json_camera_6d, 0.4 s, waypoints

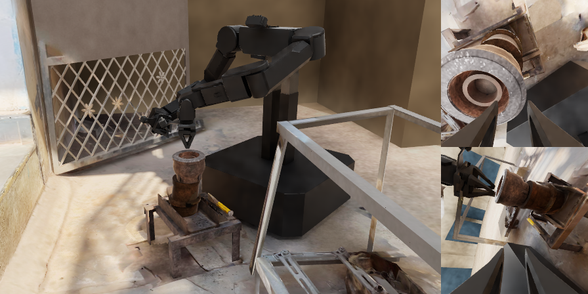R -238 -62 1810, 45 52 -73, -44 84 32, 25. L -132 -11 1579, 0 94 34, -11 -34 93, 34. Base. Camera 989, 0 -94 -34
{"right": {"position": [-0.238, -0.062, 1.810], "rotation": [-0.775, -0.175, -0.607, -0.442, 0.837, 0.322], "gripper": 0.025}, "left": {"position": [-0.132, -0.011, 1.579], "rotation": [-0.993, 0.039, -0.108, -0.114, -0.342, 0.933], "gripper": 0.034}, "base": [0.000, 0.000, 0.000]}

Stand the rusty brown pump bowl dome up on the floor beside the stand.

{"right": {"position": [-0.238, -0.062, 1.810], "rotation": [-0.775, -0.173, -0.607, -0.439, 0.839, 0.321], "gripper": 0.024}, "left": {"position": [-0.126, -0.012, 1.581], "rotation": [-0.998, 0.025, -0.061, -0.065, -0.346, 0.936], "gripper": 0.035}, "base": [0.000, 0.000, 0.000]}
